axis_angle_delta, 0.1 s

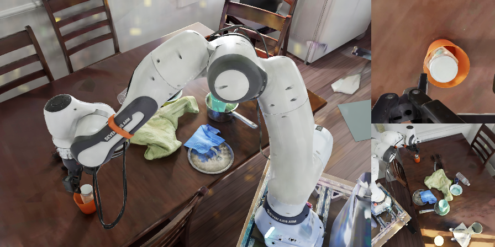R 606 204 173, 0 3 -100, -19 98 3, 75. Camera 63 586 1060, 29 -63 -72, -90 -43 1

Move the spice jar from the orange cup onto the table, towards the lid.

position: 1.2 -0.7 -0.4; rotation: -0.87 0.02 -0.49 2.0; gripper: 7.5
